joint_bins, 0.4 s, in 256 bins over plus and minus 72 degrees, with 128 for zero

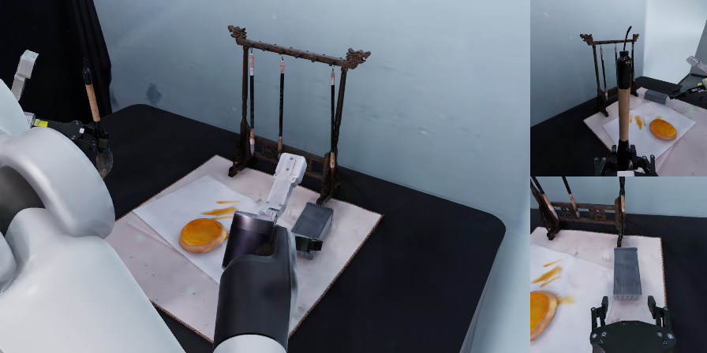R joints 6 43 -32 -112 55 31 -30, 482 -174 75, 80 20 -57, 24 -97 0, 69. L joints -14 96 59 -112 -70 -26 -13, 394 281 178, 73 -60 -32, -64 -77 -1, 24. Camera -110 -555 657, 67 52 -53, 61 -79 0

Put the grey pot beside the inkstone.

130 126 127 131 127 128 129 254 128 128 128 128 128 128 128 0
